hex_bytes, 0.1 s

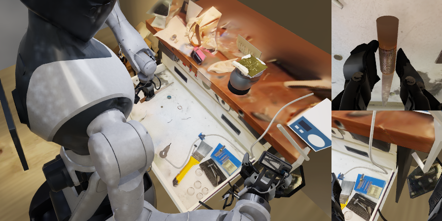R 311 610 225, 53 27 80, 83 3 -56, 121. L -97 896 716, -1 100 0, -67 0 74, 21. Camera 933, 0 82 57, 100 0 0

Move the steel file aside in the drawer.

8008008008008008000008637527F87F780C626FFF
